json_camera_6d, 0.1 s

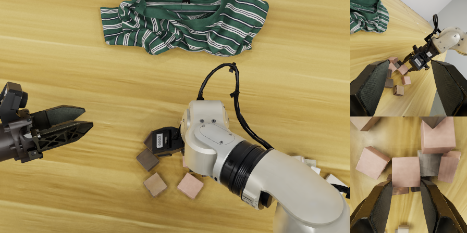R 39 62 749, -1 33 94, -2 -94 33, 30. L -131 4 633, 92 -29 28, 38 36 -85, 50. Camera 774, 0 -32 -95
{"right": {"position": [0.039, 0.062, 0.749], "rotation": [-1.000, 0.016, -0.014, -0.020, -0.945, 0.328], "gripper": 0.030}, "left": {"position": [-0.131, 0.004, 0.633], "rotation": [-0.141, -0.888, -0.439, 0.378, 0.361, -0.853], "gripper": 0.050}}

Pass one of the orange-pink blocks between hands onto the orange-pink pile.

{"right": {"position": [0.034, 0.056, 0.719], "rotation": [-0.994, -0.077, -0.076, 0.042, -0.923, 0.383], "gripper": 0.000}, "left": {"position": [-0.123, 0.006, 0.631], "rotation": [-0.128, -0.839, -0.528, 0.390, 0.447, -0.805], "gripper": 0.050}}
